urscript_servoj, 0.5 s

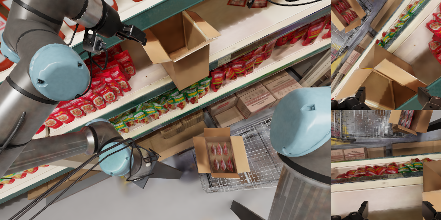R joints 107 -44 30 -87 -81 -27, 742 77 334, 13 21 -97, -72 70 5, 88. L joints 71 -125 113 -103 -81 -15, 378 395 421, 46 1 -89, 2 100 2, 87. Camera 79 26 771, 27 37 -89, 45 -86 -23
servoj([1.8749, -0.7727, 0.5228, -1.5137, -1.4096, -0.4720]) # right
rq_move(0) # right
servoj([1.2423, -2.1894, 1.9695, -1.8033, -1.4161, -0.2637]) # left
rq_move(2) # left

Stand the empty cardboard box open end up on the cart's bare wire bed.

servoj([2.0314, -0.5743, 0.3402, -1.5065, -1.4373, -0.4337]) # right
